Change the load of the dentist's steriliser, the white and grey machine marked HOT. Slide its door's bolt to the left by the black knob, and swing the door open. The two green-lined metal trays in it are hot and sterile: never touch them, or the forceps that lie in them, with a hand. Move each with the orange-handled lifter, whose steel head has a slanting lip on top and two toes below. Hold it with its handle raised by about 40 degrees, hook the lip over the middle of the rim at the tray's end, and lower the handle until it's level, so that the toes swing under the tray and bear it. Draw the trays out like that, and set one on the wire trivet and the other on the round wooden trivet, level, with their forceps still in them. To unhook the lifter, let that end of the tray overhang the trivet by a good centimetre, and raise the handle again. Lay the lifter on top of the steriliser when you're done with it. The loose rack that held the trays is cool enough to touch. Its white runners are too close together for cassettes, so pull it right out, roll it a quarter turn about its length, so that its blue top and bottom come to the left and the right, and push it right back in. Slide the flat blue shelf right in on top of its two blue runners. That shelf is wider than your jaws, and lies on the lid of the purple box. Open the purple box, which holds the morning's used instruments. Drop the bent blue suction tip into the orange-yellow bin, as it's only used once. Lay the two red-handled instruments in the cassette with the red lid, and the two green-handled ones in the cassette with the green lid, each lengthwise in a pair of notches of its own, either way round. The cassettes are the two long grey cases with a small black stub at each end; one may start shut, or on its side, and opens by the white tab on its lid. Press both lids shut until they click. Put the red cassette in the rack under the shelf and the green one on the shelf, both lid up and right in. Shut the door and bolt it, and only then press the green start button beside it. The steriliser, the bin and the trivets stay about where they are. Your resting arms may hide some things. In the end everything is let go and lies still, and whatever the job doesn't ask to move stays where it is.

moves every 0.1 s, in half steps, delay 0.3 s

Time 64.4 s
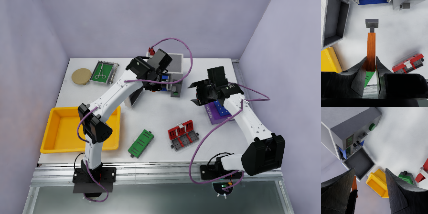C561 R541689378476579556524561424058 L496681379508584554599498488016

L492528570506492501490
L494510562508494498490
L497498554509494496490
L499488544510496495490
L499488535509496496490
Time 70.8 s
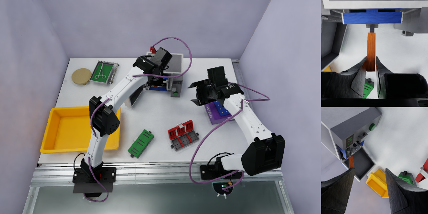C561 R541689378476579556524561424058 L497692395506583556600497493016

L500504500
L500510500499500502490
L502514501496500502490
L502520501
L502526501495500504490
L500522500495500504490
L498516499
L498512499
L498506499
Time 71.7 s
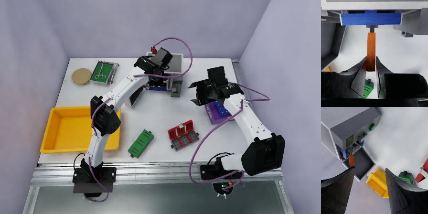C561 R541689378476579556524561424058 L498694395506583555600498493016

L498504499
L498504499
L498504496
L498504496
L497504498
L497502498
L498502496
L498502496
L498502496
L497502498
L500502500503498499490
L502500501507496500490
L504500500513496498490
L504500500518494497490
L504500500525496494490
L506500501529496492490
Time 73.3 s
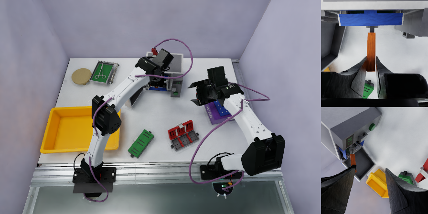C561 R541689378476579556524561424058 L498696395504583555600499493016

L506500501533496492490
L506500501536496492490
L506500501539496491490
L506500501541498490490
L504500500540498492490
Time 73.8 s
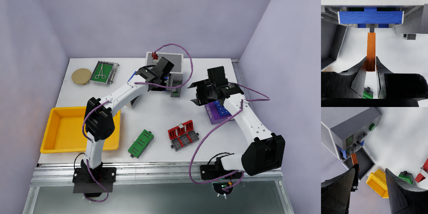C561 R541689378476579556524561424058 L498698394504575567600500494016

L504500500542500493490
L503500499542500493490
L502498497542500493490
L501498494539500494490
L500498493538502495490
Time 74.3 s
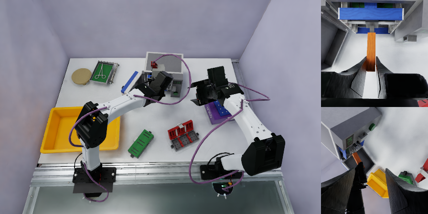C561 R541689378476579556524561424058 L499702392504558581600499496016

L497498489534502495490
L497498486528502496490
L497492489518502497490
L496490483511502497490
L494490480506502499490
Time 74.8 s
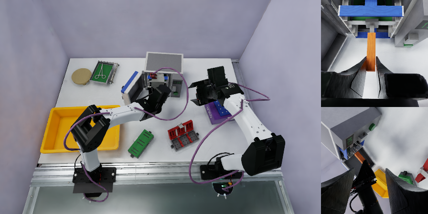C561 R541689378476579556524561424058 L498706391504540592600499496016

L494492475
L494492472
L492494474
L491494476500502500490
L494494475
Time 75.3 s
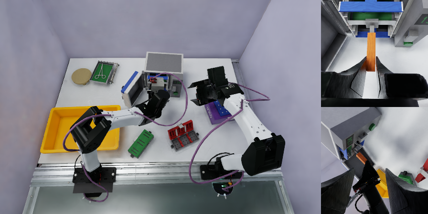C561 R541689378476579556524561424058 L499706388505535593600499495016

L494492480
L493494481
L492494486
L491492488
L491492488
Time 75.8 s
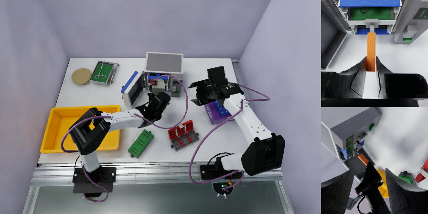C561 R541689378476579556524561424058 L499706386505535593600500495016

L491492488
L494492491
L498494496
L500496500
L502496501
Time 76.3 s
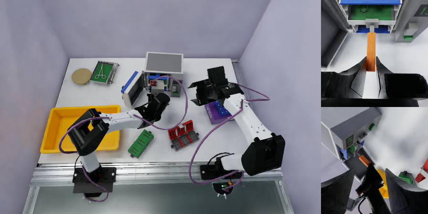C561 R541689378476579556524561424058 L498706385505536593600501494016

L502496501
L502496501
L502496501
L502496501
L503496502
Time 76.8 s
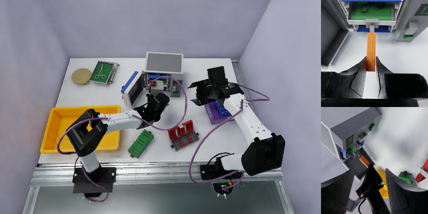C561 R541689378476579556524561424058 L497706384505536593600500494016

L502496504
L503496502
L502496504
L500498496
L497498489
L495502474503498499490
L493502463
L490504447502494501490
L485506437502492501490
L480506429502492501490
L476508424502490504490
L475508423502490504490
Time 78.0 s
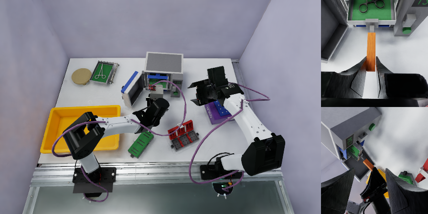C561 R541689378476579556524561424058 L498706376507535593600499493016

L473508422504490505490
L470510423503490507490
L469508424503488507490
L469506432505488508490
L469506436505488508490
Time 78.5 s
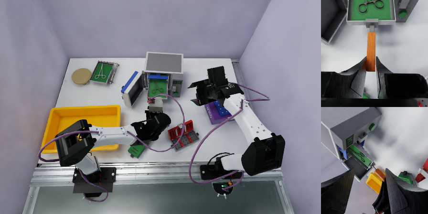C561 R541689378476579556524561424058 L497707361508534594600498492016

L469504448506490509490
L471500459506490509490
L477494476507490507490
L480490487507490507490
L481486500510490506490
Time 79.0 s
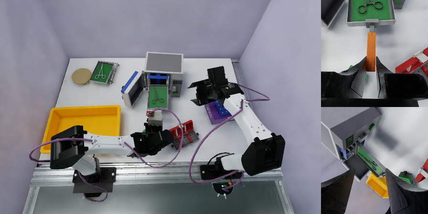C561 R541689378476579556524561424058 L498707347511535593599497490016

L482484506510490506490
L485482509511490505490
L484482511510490506490
L484482511510490506490
L484482511510490506490
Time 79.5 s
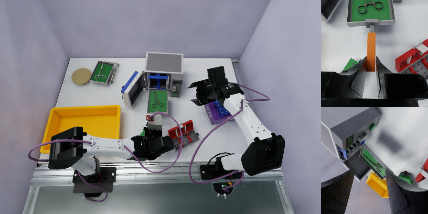C561 R541689378476579556524561424058 L497709343511536593599497489016

L486482510511490505490
L492482509508492503490
L496486507506494501490
L500492504
hold
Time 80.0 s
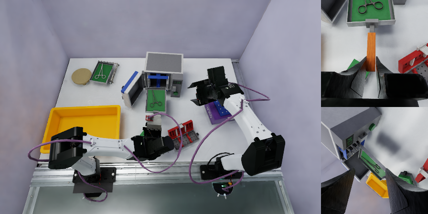C561 R541689378476579556524561424058 L495707344507533594600500492016

L501504498
L501506498
L503506499
L503506499
L503504499
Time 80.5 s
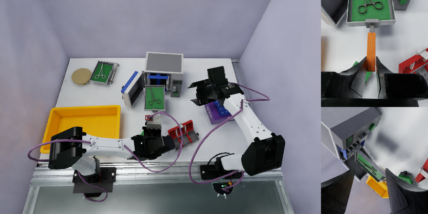C561 R541689378476579556524561424058 L495706344505531595600500494016

L503504499
L503504499
L503504499
L503504499
L503504499
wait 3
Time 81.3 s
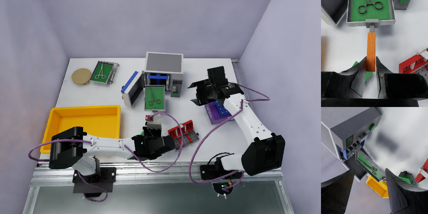C561 R541689378476579556524561424058 L495706344505531595600500494016

L497490498499502502490
L492480497498502503490
L486458496497502508490
L479436496496502510490
L470410495497502508490
L460396496497502508490
L445402501497504505490
L435414507497504505490
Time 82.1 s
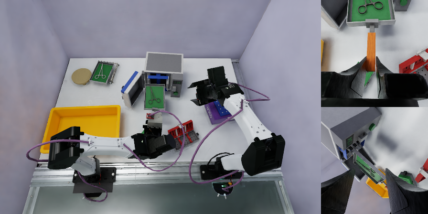C561 R541689378476579556524561424058 L495701344505532595600503494016

L412438521496506507490
L399454534494506506490
L384474546494512506490
L377496553496518507490
L384510562497522508490
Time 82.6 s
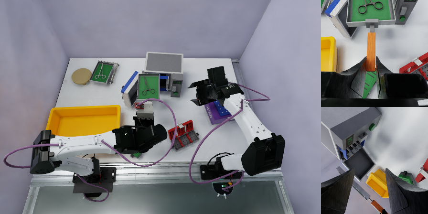C561 R541689378476579556524561424058 L486681346506530595600499494016

L397508568500526504490
L413504568502526504490
L423502567504528500490
L429496569509530501490
L431490573513532498490
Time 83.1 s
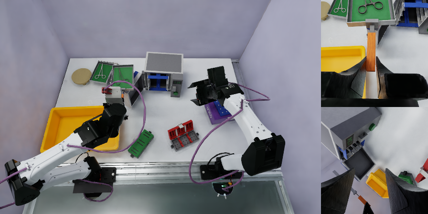C561 R541689378476579556524561424058 L452679360499533594600499501016

L423480579517530499490
L417472588519530500490
L404474594520526503490
L395468597523524505490
L394464599532522508490
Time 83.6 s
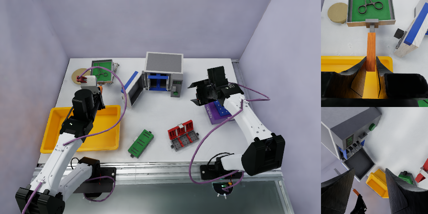C561 R541689378476579556524561424058 L426682372494537593600500506016

L392460602540520511490
L399480598544520516490
L403498593543518517490
L414516578539518517490
L425532564534516517490
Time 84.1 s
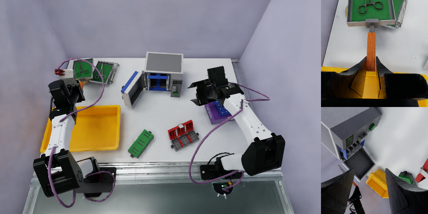C561 R541689378476579556524561424058 L400692385490541591599498512016

L444536548527516514490
L459538536521516511490
L476526523516516508490
L485516517515516507490
L497492512516516508490
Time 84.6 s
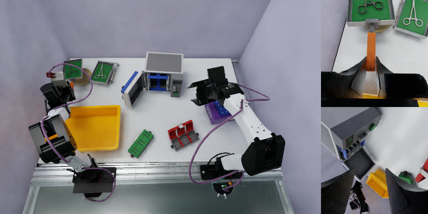C561 R541689378476579556524561424058 L381708396486537592599498515016

L504474512518518509490
L509464512520518510490
L509462512520518510490
L510464511518516509490
L508466510518516509490
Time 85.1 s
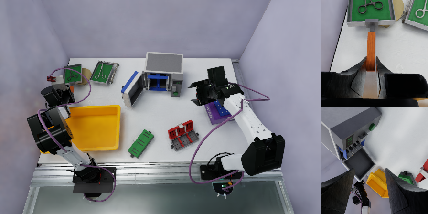C561 R541689378476579556524561424058 L378717397486539591599498516016

L509468508516514508490
L512474507513514506490
L513482506510510504490
L511486505506508501490
L506490501
